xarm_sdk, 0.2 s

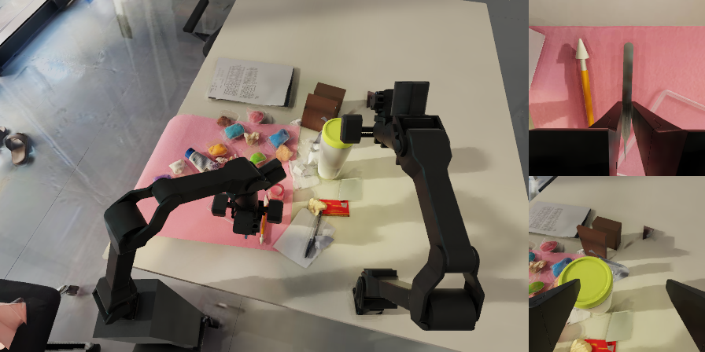R 357 -317 283, 76 -2 -65, -3 -100 1, 86. L 225 -8 36, 0 0 -100, 15 99 0, 7. Camera -125 -46 856, 51 -1 -86, -2 -100 0
right.set_servo_cartesian([357.1, -317.4, 283.2, 179.4, -49.2, -1.1])
right.set_gripper_position(850)
left.set_servo_cartesian([225.2, -8.3, 35.8, -179.8, 0.0, 171.2])
left.set_gripper_position(68)

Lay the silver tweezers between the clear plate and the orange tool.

right.set_servo_cartesian([357.1, -317.4, 283.4, 179.4, -49.2, -1.0])
left.set_servo_cartesian([225.1, -8.3, 31.9, -180.0, -0.2, 171.1])
left.set_gripper_position(19)
